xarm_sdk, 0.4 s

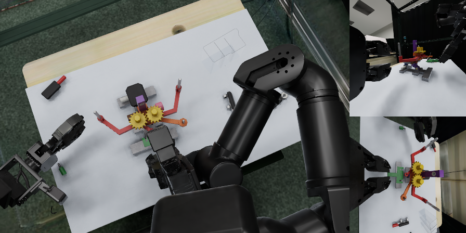R 294 6 91, 49 3 -87, 1 -100 -3, 16. L 464 179 118, 45 -88 -16, -3 17 -99, 26. Camera 131 40 1046, 25 -12 -96, -39 -92 1
right.set_servo_cartesian([293.6, 5.6, 91.4, -178.1, -29.4, -0.6])
right.set_gripper_position(163)
left.set_servo_cartesian([463.7, 179.2, 117.8, -99.2, 2.8, -153.6])
left.set_gripper_position(266)

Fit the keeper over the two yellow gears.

right.set_servo_cartesian([310.7, 4.3, 94.0, -178.6, -30.3, -0.8])
right.set_gripper_position(0)
left.set_servo_cartesian([464.0, 179.3, 118.0, -99.2, 2.8, -153.6])
left.set_gripper_position(273)
